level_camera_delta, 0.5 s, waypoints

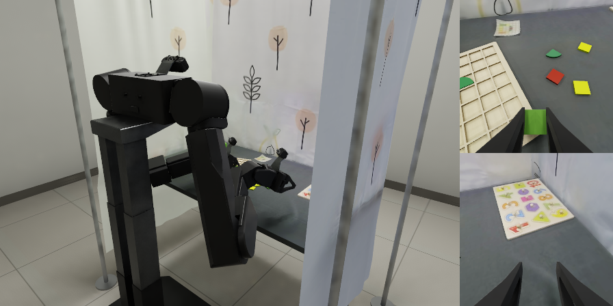R 209 475 988, 79 45 41, 46 0 -89, 37. L 30 539 1305, 65 55 53, 62 2 -79, 23. Camera 589, 0 34 94, 100 0 0

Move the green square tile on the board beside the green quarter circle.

R500500500500500500501 L448506658515456500493
